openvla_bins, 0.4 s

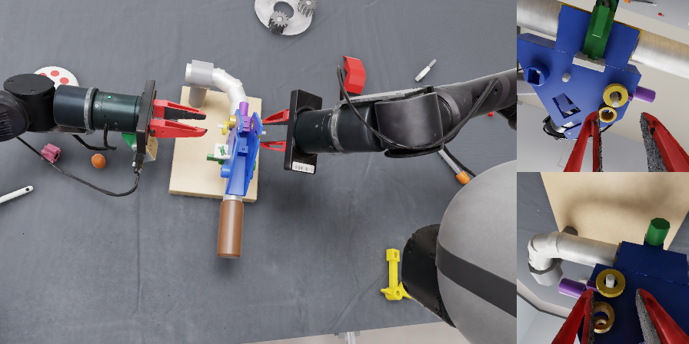R 12 -59 588, -65 -2 76, -10 99 -6, 27. L -94 -76 591, 98 10 19, -3 -80 60, 27. Camera 700, 24 -32 -92

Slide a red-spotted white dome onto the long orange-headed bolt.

133 128 121 128 128 128 74 128 128 128 128 128 128 75
